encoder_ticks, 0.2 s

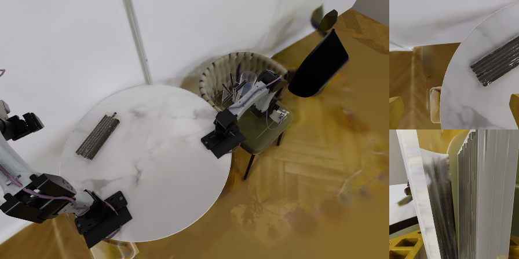R joints -88 160 61 63 5 86, 4 -794 -183, -6 -81 -58, -9 58 -81, 36. L joints 13 78 98 -84 5 11, 274 355 300, 45 1 -89, 1 -100 -1, 94. Camera -321 77 877, 41 -30 -86, -58 -81 0
1048,3866,2744,2768,2110,3029,36,2194,2930,3157,1096,2106,2170,94

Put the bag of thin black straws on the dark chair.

1049,3919,2769,2860,2133,3038,0,2194,2930,3157,1096,2106,2170,94
